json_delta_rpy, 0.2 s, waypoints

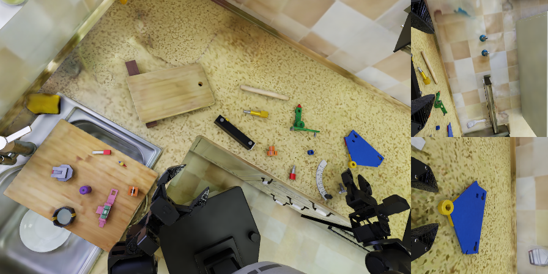R 122 -600 31, 56 -63 -53, -75 -66 -1, 51. L 349 9 182, 40 -90 16, -88 -43 -19, 92. Camera 363 79 799, 13 -20 -97, -36 -92 14

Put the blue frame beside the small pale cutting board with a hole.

{"right": {"position": {"x": 5.9, "y": -7.1, "z": -3.0}, "rotation": {"roll": -0.3, "pitch": -0.6, "yaw": 0.6}}, "left": {"position": {"x": 0.0, "y": -0.2, "z": -0.3}, "rotation": {"roll": -0.1, "pitch": 0.1, "yaw": 0.0}}}
